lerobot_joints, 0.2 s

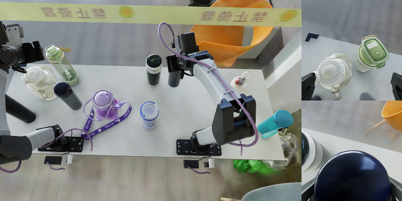R joints 17 81 63 -37 2 2, 353 -208 199, 56 14 -82, 25 -97 0, 71. L joints 14 64 76 -58 0 0, 289 382 328, 67 16 -72, 24 -97 0, 89. Camera -177 -99 926, 42 1 -91, 3 -100 0
{"right_j1.pos": 16.9, "right_j2.pos": 80.6, "right_j3.pos": 62.6, "right_j4.pos": -36.8, "right_j5.pos": 1.6, "right_j6.pos": 1.8, "right_grip.pos": 79, "left_j1.pos": 13.9, "left_j2.pos": 63.9, "left_j3.pos": 76.2, "left_j4.pos": -58.4, "left_j5.pos": 0.0, "left_j6.pos": -0.2, "left_grip.pos": 100}

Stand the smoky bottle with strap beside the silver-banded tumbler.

{"right_j1.pos": 15.7, "right_j2.pos": 80.8, "right_j3.pos": 60.3, "right_j4.pos": -30.2, "right_j5.pos": 0.3, "right_j6.pos": -0.2, "right_grip.pos": 34, "left_j1.pos": 13.9, "left_j2.pos": 63.9, "left_j3.pos": 76.2, "left_j4.pos": -58.4, "left_j5.pos": 0.0, "left_j6.pos": -0.2, "left_grip.pos": 100}
